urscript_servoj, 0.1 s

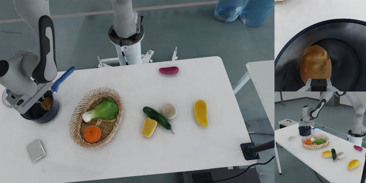R joints -34 40 13 -99 -12 138 -39, 617 -248 84, -1 1 -100, 94 -34 -1, 0. Camera 836 356 895, -42 -16 -89, -26 96 -5
servoj([-0.5892, 0.7061, 0.2279, -1.7344, -0.2175, 2.4100, -0.6879])
rq_move(255)

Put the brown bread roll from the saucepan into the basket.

servoj([-0.5821, 0.7085, 0.2218, -1.7558, -0.2247, 2.4360, -0.6763])
